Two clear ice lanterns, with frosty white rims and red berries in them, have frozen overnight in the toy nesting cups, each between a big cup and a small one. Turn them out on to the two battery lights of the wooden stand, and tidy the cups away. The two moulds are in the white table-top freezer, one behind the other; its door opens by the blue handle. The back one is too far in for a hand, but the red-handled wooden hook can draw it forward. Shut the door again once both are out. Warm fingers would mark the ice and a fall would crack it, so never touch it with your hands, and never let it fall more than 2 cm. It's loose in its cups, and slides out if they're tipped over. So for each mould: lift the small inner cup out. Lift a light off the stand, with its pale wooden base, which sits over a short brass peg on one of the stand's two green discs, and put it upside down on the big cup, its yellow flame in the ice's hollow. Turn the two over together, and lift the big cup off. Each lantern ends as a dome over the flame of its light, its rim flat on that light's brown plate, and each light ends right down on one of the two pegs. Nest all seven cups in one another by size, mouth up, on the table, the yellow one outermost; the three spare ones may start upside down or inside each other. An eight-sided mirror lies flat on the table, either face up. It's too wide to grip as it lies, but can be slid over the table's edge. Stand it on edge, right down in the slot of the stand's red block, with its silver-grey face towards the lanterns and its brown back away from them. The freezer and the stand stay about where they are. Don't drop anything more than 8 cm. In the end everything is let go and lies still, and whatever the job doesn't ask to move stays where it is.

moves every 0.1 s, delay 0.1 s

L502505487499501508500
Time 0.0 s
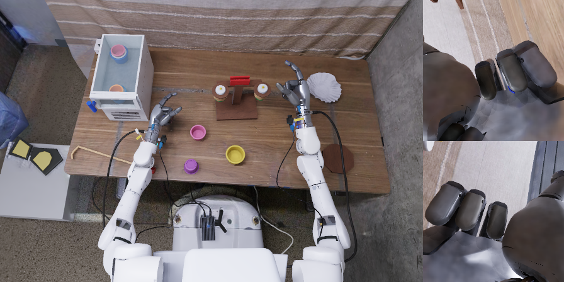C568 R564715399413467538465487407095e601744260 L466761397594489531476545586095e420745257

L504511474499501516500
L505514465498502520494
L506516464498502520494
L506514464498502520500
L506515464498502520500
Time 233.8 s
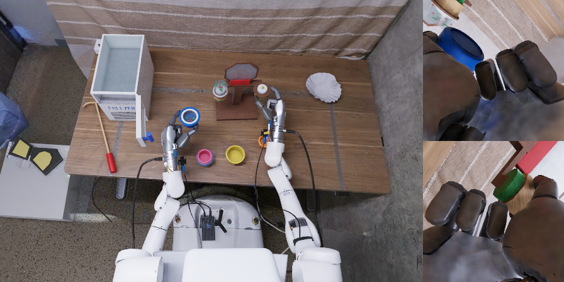C568 R554755405430499572428500430053e579752260 L479750372573516566433500574064e442755226

R500501500500500500487
hold
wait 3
R500495500 L507500500502498507490
R500490500 L514500499504496514490
R500484499 L517500500505495516490
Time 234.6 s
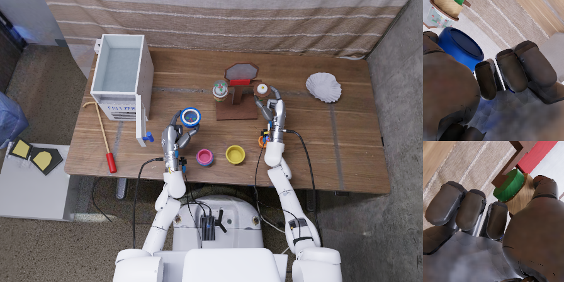C568 R554755405430500572428499431053e580752258 L483751372568523570431488571064e442755226

R500479499 L515500500505495516490
R508477492502500499490 L513501501505495516490
R518478484501500498490 L512500501505495516490
R512484483501498491490 L512500501505494516490
R500488486501495484490 L512500500505494516490
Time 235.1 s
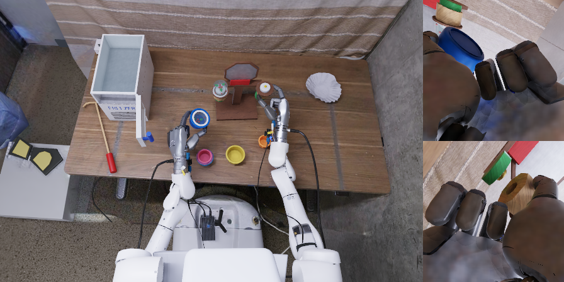C568 R556748400429507570431505428053e586752253 L489751372552534578432460562064e443755228

R493492489501494481490 L513501501505495516490
R493492490501495481490 L513500501505495516490
R493493491501494481490 L514500502505495516490
R492494490501494481490 L516501501506495516490
R492495491501494482490 L519501502506494516490
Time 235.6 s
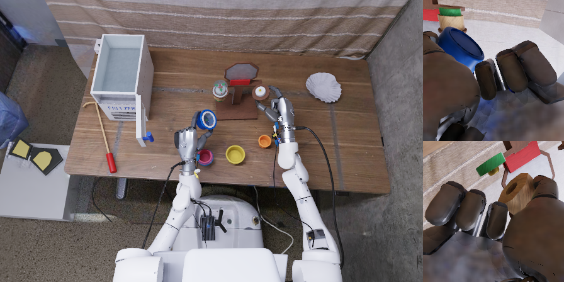C568 R553747396428530563442525422053e595750250 L495752371535538585441438552064e445756231

R491495490500494482490 L521502502505494516490
R492496491500494481490 L514500502503497509490
R491495491501495481490 L505498501
R491495491501495481490 L499497501e507500498
R490494491501495481490 L499497501e508500497
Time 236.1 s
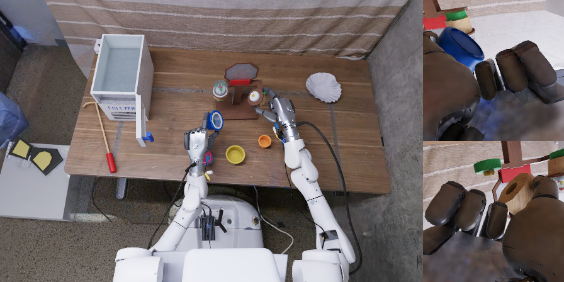C568 R548748392439557555463541417053e606745249 L500752372526538589449427546064e449756234

R491494492502497481490
R491494492502498481490 L498501500
R490495492502500481490
R490495492502502481490
R487496491502502482490
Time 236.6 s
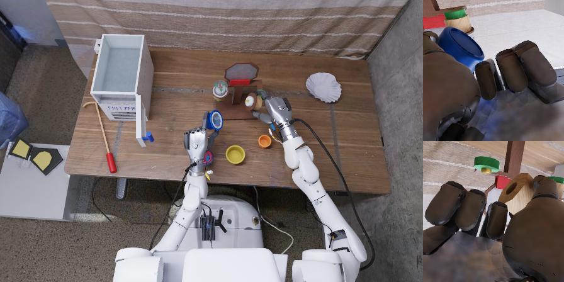C568 R546748389461573556478551417053e610741250 L500753372525539589449428546064e450756233

R487496490502502482490
R487496490502502482490
R486496490502502482490
R486497490502503482490
R486498490502503482490 Le506500497
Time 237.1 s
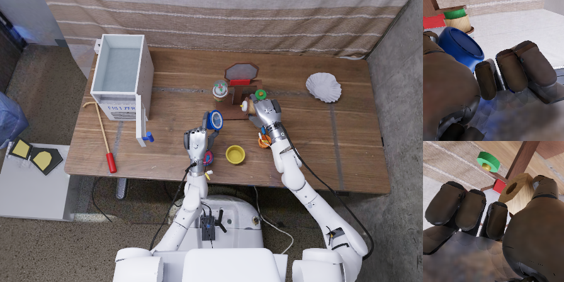C568 R542749384495580559493559419053e609741255 L500752372526538589449428546064e451756233

R485499490500502482490 Le507500497
R484499490500502482490 L499502501
R485497490500502482490 L499502501
R484499489499502482490
R484498490499502482490
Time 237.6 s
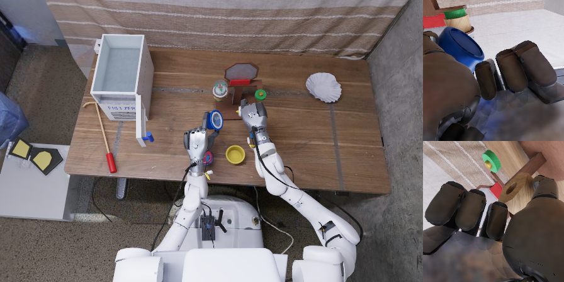C568 R537750379526578557508557418053e604742262 L500753372525539589448428546064e452756232

R483498490499502482490
R484498490499502483490
R486499492499502486490
R489499494499502489490e480506507
R493498497500501494490e486506501
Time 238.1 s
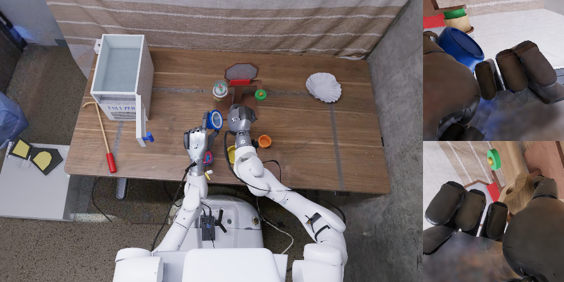C568 R531750375548570553518552416053e596744268 L500752372525538589449428546064e452756232

R495499497500500495490
R498499496499502492490 Le506500497
R494499495499502491490 Le506500497
R492497496500501491490e481507499
R494498497500500493490e483509494
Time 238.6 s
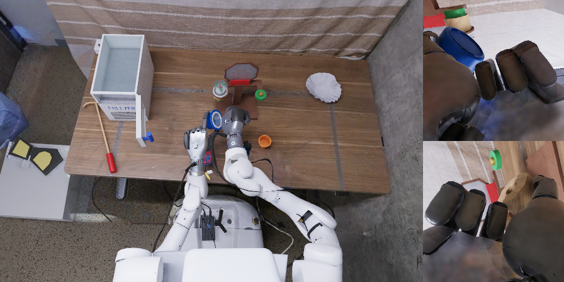C568 R529749374558563552523548415053e590745269 L500752372526538589448428546064e453756232

R499501498
R503499500
R502498501
R501498501
R501497501
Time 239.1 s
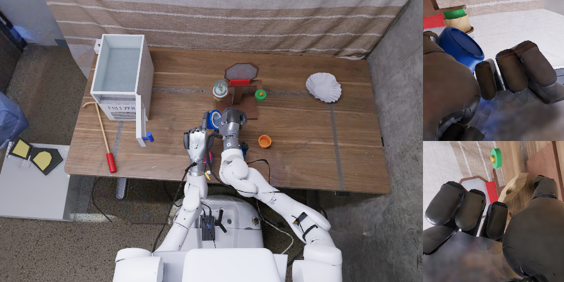C568 R528750373559563551524547415053e587747268 L500753372525538589449428546064e453756232

R501498501
hold
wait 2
R492490496500500501490
R485481492
R479475490501500502490e472507498
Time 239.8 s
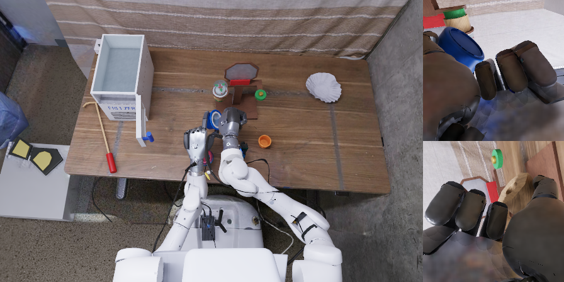C568 R525745371559563551523547415053e582748269 L500753372525538589449428546064e454756231

R478475490e467509493
R481482490500501502490
R483484492
R484495495e476506490
R487503499e477508483
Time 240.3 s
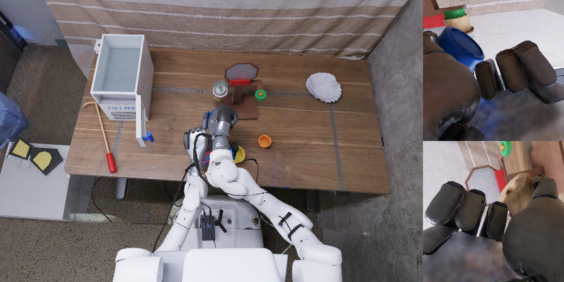C568 R516737368558563552521550416053e571750268 L500753372525538589449428546064e454756231

R495510499
R500506500
R498503501
R495505501
R492507501e484505484
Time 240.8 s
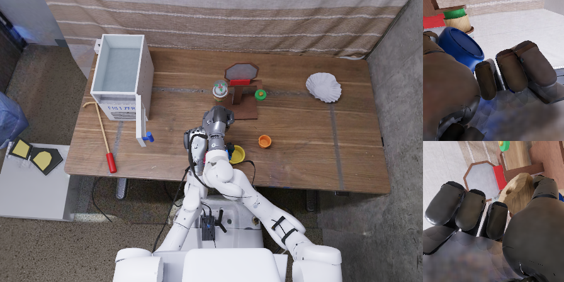C568 R514739369558563551521549416053e565752263 L500753372525538589449428546064e454756231

R491508500e480506480 Le506500497
R497511498499499504490 L500500500500499504490e504500497
R503510499500499508490 L499499499501498507490
R506509500501498513490e505508474 L501496499502498512490
R508508500502497516490e507508470 L501497499502498516490
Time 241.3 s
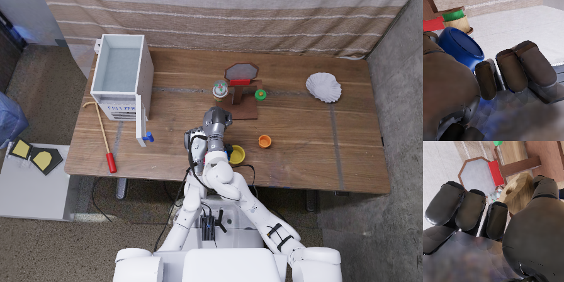C568 R513742369550568554518552417053e563754256 L500753372519540590455422544064e454756231

R510509500501497518490 L501496499502497517490
R510508500502498518490 L502495499502497517490
R511507501502498517490 L502494499502497517490
R510508501501497517490 L502495499502497518490
R510507501501497517490 L503494499502496518490
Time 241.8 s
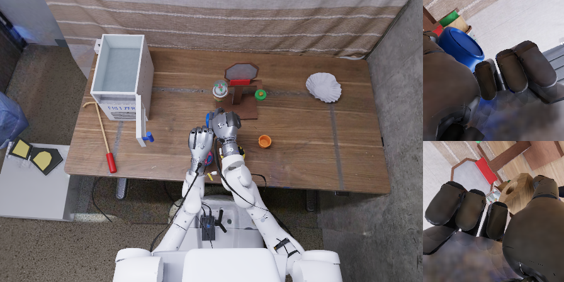C568 R515746369519579559505559419053e569757243 L500751371499540592482410539064e450756231

R510507501501498517490 L503493499501496517490
R510507502500498516490 L504493499501497516490
R509507502500497516490 L503493499501497517490
R509506502500497517490 L504492499500496517490
R509507502500497517490 L505492499500496517490
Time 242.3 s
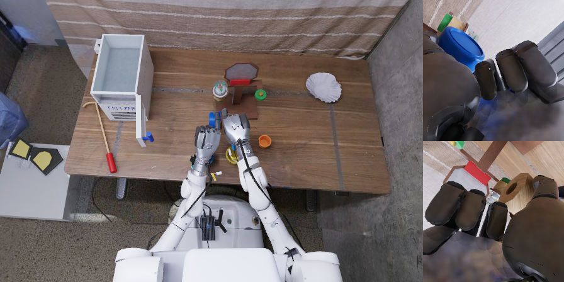C568 R517749369492580560493559420053e573757236 L501749371482536591506408538064e446756231

R508507502500497516490 L505492498500497517490
R507508502499497516490 L506493498500497517490
R506507502498497516490 L506492499499497517490
R506507502498497516490 L506491499499497517490e489499506
R505505502499497516490 L506490499499497517490
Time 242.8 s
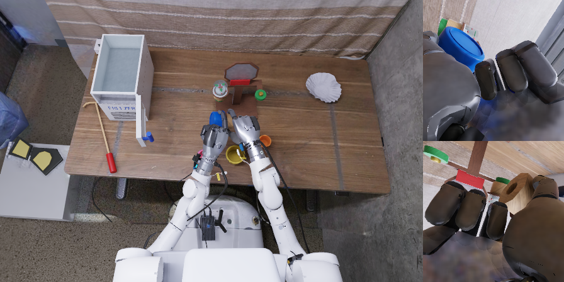C568 R519751370464574557480554418053e576757231 L503747370466529589531414540064e443756233

R504506502499497516490 L507490499499497517490
R503505502498497516490 L507490499498497517490
R502505501497497517490 L507490499498497517490
R501504501497497517490 L507489499498497517490
R501504501497498517490 L508489499498498517490
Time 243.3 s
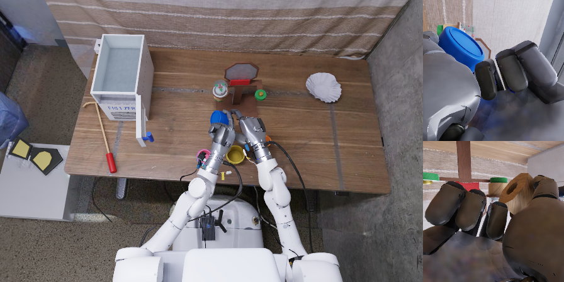C568 R520753370440560552470543415053e577757229 L506744370452519586553429546064e440755237

R500503501497498517490 L508488500498498518490e489497523
R499503500497497517490e501500502 L507488500498498518490e488496528
R498502500497497517490e501500503 L508487501498499518490
R497501501497498516490 L508487501498498518490
R497500500498498513490 L506488501499498514490
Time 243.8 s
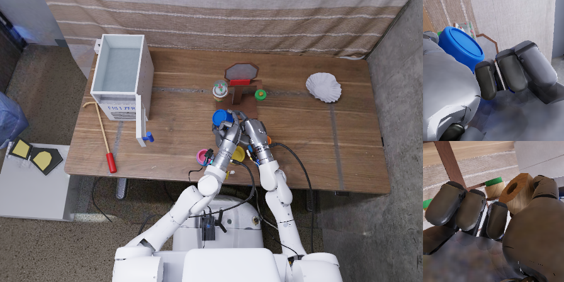C568 R519754370422541546462527412053e575757229 L508741370445507583571452552064e437754248

R497499500499499511490 L506488500499499510490e492493529
R497499501498499511490 L504488500499500510490e490491532
R496499500498499512490 L504485502500500513490
R496500500498499512490 L504484502499499512490
R496500500498499512490 L504483501499499511490
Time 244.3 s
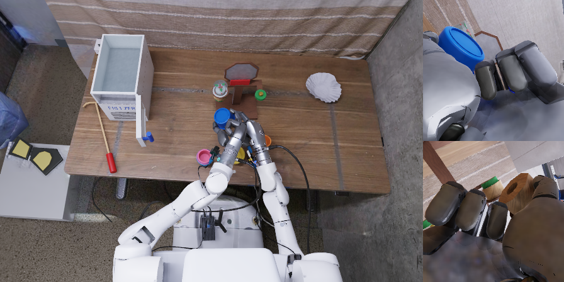C568 R518754370413524544458515410053e572757230 L511736370443498582579472554064e438751261

R496500500498498512490 L503479501499499511490e507491530
R495501499498498512490 L503479501498499512490e509489531
R495502500498499510490 L503475503500500511490
R494501500498500508490 L503477502500500507490
R495499500499499506490 L501482502500500505490
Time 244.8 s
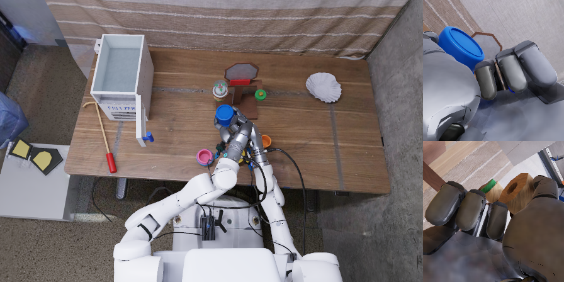C568 R517756370410510543458504409053e569757231 L512729370444490582583488555064e443748271

R496498499500499504490 L500488502
R497499500 L499490502500499502490
R497499500501500502490 L499491501
R496499500500499503490 L499488501500499502490
R496499500500499503490 L498489501e501493512
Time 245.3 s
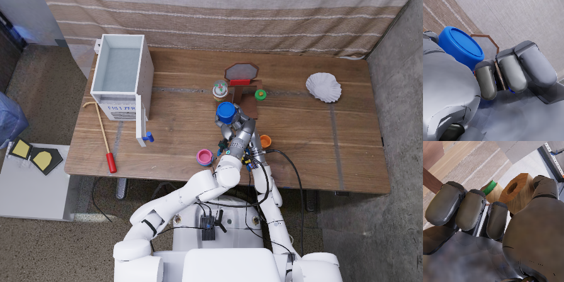C568 R517757370410507542458501409053e568757231 L513725370444489582583492555064e446746275

R496498500 L499489501501499502490e499493513
R497497500 L497491502
R497496500 L498496501
R498496500
R498496500
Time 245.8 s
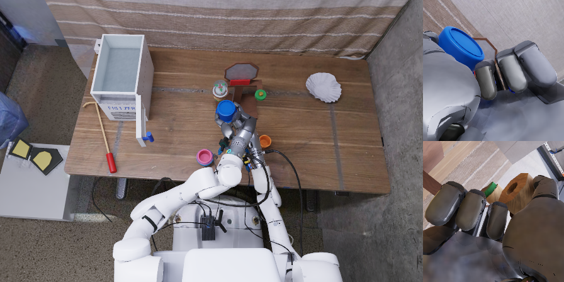C568 R517757370409506542458501409053e568757232 L513723370444488582583492556064e446745277

R498497500
hold
hold
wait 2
R512498509500502501490 L487494496500501496490
R523496518500504502490 L475489491501501493490
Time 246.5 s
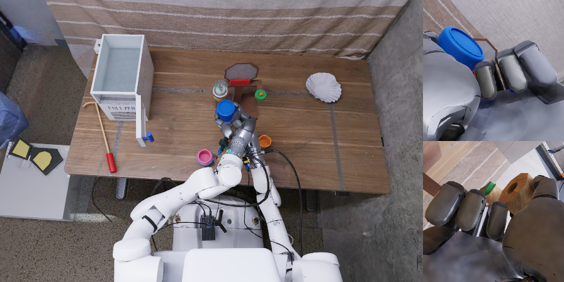C568 R517756370409505542458501409053e568757233 L511722370444489582583491555064e444745276

R524497518500504501490 L474491492501500494490
R524497518500505500490 L488501495501500491490e475501488
R527497521499506500490 L498506497502501485490e474502484
R524497518499505500490 L499507498502501489490
R524495519500505501490 L501510497502502489490
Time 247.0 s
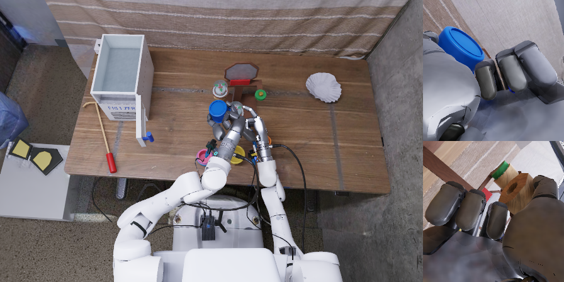C568 R528753379413503549451500413053e569757237 L505720368443496582580474554064e434746270

R527494522500506501490 L502509498502502485490
R524495519500506501490 L500511497501502488490
R524494518500507501490 L499511498501501488490
R526494521499508502490 L500511498501501485490
R523495518499507501490 L500511499500501489490
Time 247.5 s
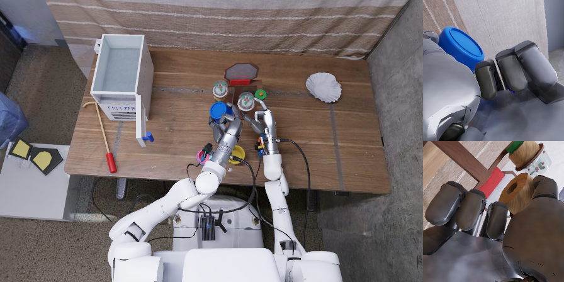C568 R541750389419501559441499419053e568757243 L506722366447507584572451550064e429749260

R523495519500507501490 L499512499501501489490
R526496521500508501490 L500510499502502485490
R523497518499507501490 L499512498501502488490
R524499518499506501490 L498512498501501489490
R527502522500507501490 L500510498502501486490
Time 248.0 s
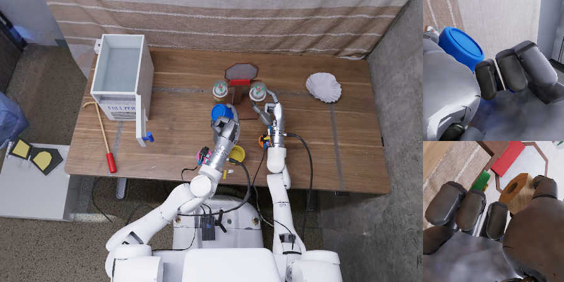C568 R551748398426499568432497426053e568755249 L506724366452515586560434545064e428751251

R525501519500507501490 L500511499501501488490
R508503517500504501490 L500512499501501487490
R495507519 L501511498502502483490
R493506513 L501513497501503480490
R496502505 L500514498500503480490
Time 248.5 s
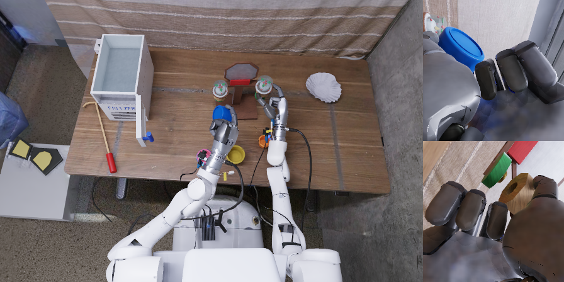C568 R554749406430498571429496430053e567754256 L507727365462525589540418540064e430753243

L500512498499503481490
L500512498499503481490
L500511498500503481490
L500512498499503481490
L501512497499504481490
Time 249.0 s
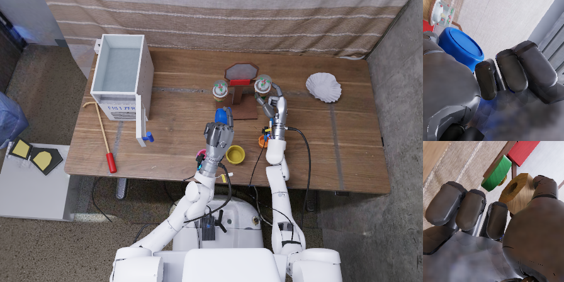C568 R554750406430498571429496430053e567754257 L507731364479537591511409540064e435754238

L501511497500504481490
L501511497500503481490
L501511497499503481490
L502510497499503481490e507501497
L501510497500503481490
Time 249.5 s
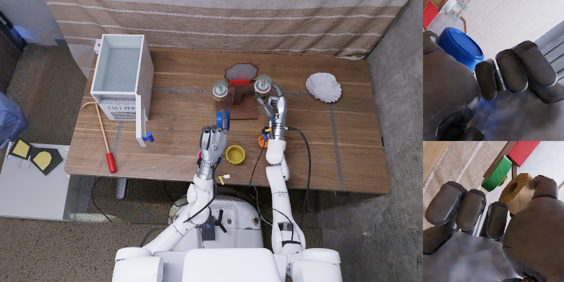C568 R554750406430498571429496430053e567754257 L508735363499542591482410541064e439755234

L503509497500504481490
L502509498499505481490
L501510498496507483490
L500509498494508485490
L499506496493509485490
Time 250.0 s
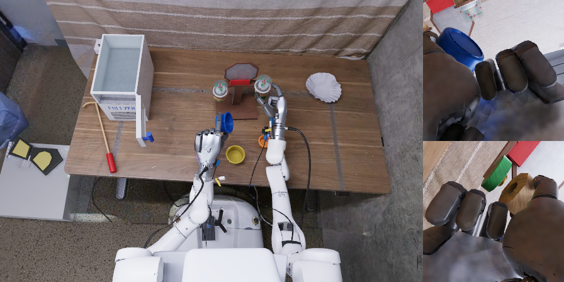C568 R554750406430498571429496430053e567754257 L509739362521544587461422549064e440755233

L499506496493510486490
L498506497493511486490
L498506498493511486490
L497505498493510487490
L498505497493511487490
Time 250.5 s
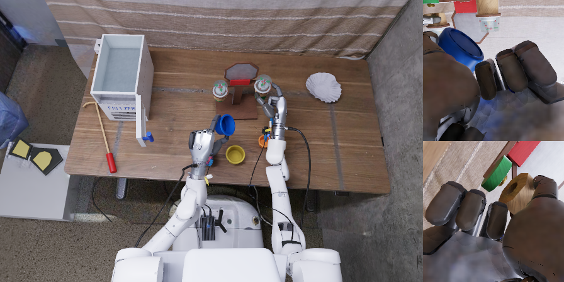C568 R554750406430498571429496430053e567754257 L510742361552546572455444569064e433753231

L498506497492511487490
L497508498492511488490
L498508499492512488490
L497510499492512488490
L497509500492511488490
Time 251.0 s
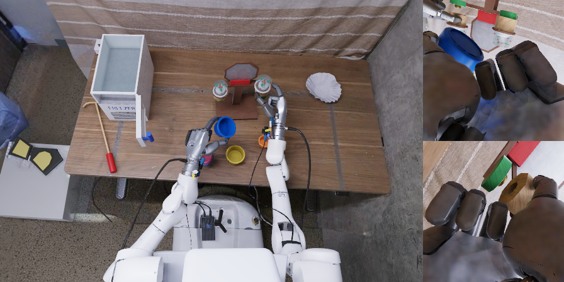C568 R554750406430498571429496430053e567754257 L511744359575541553460464584064e427752231

L497509500491511488490
L498509500491511488490
L498509500492511489490
L498509500492512488490
L498509501492512488490
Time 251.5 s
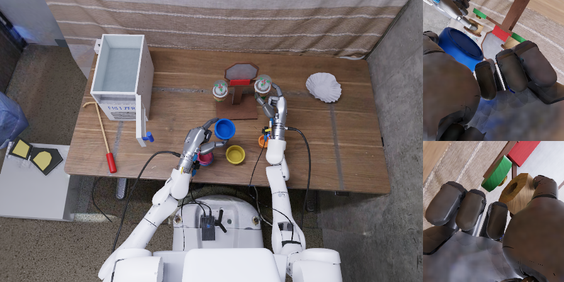C568 R554750406430498571429496430053e567754257 L512747358592528528474487596064e424750235

L498510501492511488490
L498510501492511488490
L499508501495507494490
L499505502
hold
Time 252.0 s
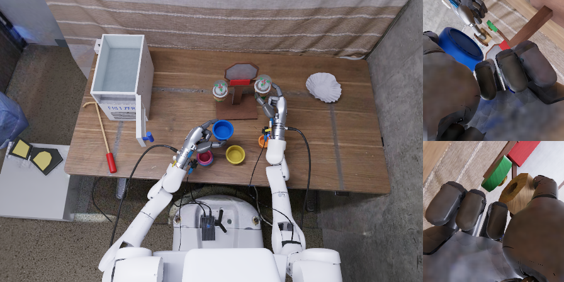C568 R554750406430498571429496430053e567754256 L511750358598516512488499599064e423750240

L499502500
L499502500
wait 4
R500506499498500500490
R500510497
R500508496498500500490
R500505498
R501502499
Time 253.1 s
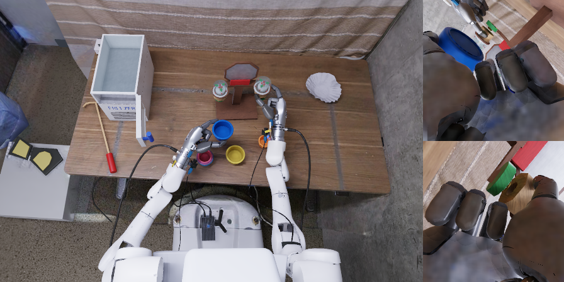C568 R554752405430501571429494430053e567754256 L511750358598516512488499599064e423750240

R501503499
R501505499
R501507499
R501506500
R501507500
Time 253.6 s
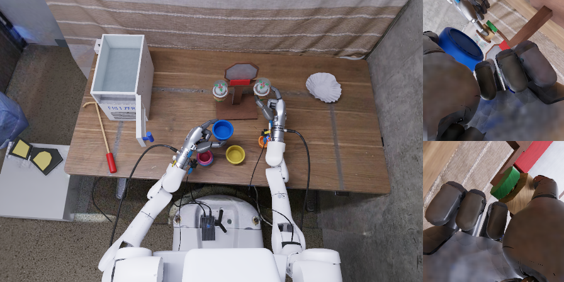C568 R554754405430500571429494430053e567754256 L511750358598516512488499599064e423750240

R500508500
R500507499
R500506499
R499503499
R499503499
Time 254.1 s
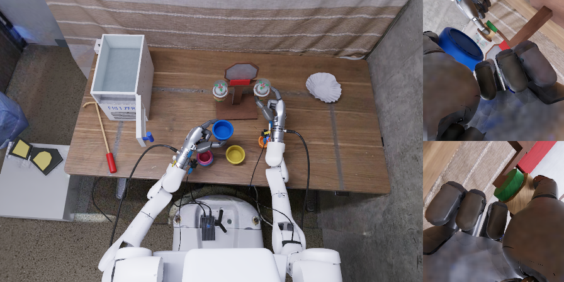C568 R554756405430500571429495430053e567754257 L511750358598516512488499599064e423750240

R500503499
R500503499
R500503499
R500503499
R500502499
R500502499
R500502500
R500502500
R500502500
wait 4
R499502500500500500529
R499502500500500500529
R499501500500500500519
R500496500
R501496501
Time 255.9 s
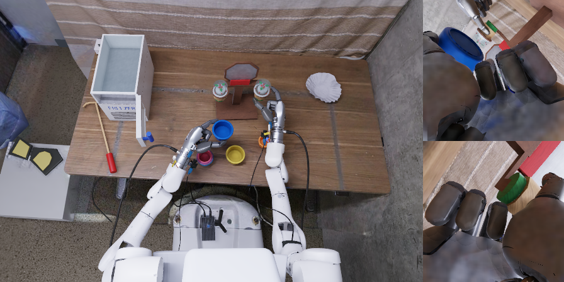C568 R554757405430500571429494430075e568754256 L511750358598516512488499599064e423750240

R501497501
R500498500
R500498500
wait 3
R511499490
R522499479
R522503482
R519503479498500498500
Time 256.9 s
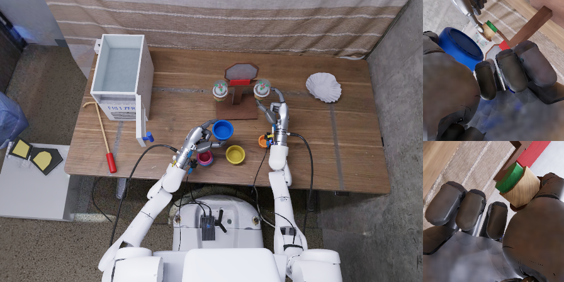C568 R559756400430500571429495430075e569755251 L511750358598516512488499599064e423750240

R518500473498498496500
R517500478499499497500
R501498479497497493500
R485493474494492487500
R490493480497494491500
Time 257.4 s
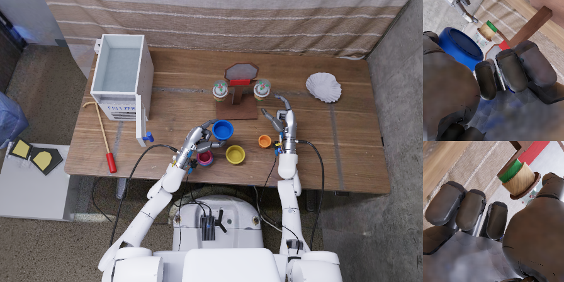C568 R560755388425512565434499425075e574756240 L511750358598516512488499599064e423750240

R490490481497494491507
R484491477494492487507
R481483474494491485506
R480481475495490485500
R479481477495490485500
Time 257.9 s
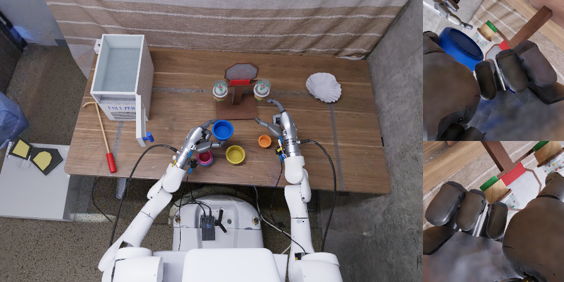C568 R551749378422535552446505416084e581756231 L511750358598516512488499599064e423750240

R478481478495490485500
R475481479494490485505
R474481480494490485505
R473479482495489485507
R473480484495489485505
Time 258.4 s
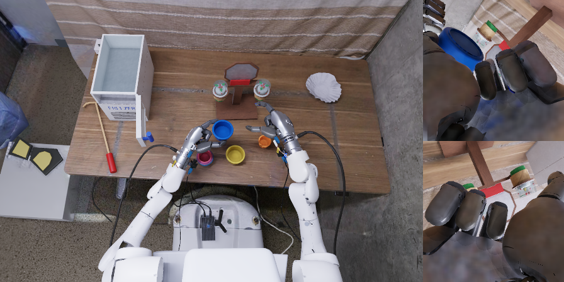C568 R539740368429563531465507406091e591753236 L511750358598516512488499599064e423750240

R472482485495489485500
R471483485495489486500
R481489491498494492500
R482492492498494493500e512490524
R482497490496493491500e512488528
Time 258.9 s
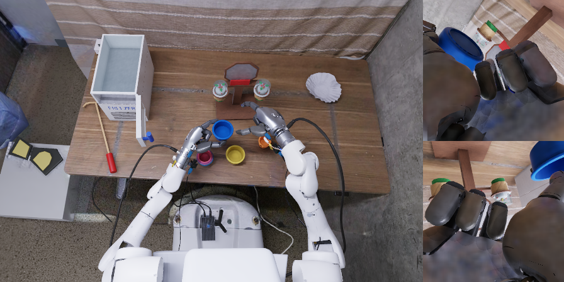C568 R529736362440578516480504402091e598749249 L511750358598516512488499599064e423750240

R481493491497493491500
R487495495498496495500
R489498495498497496500
R491500495498497495500
R490499495499496495500
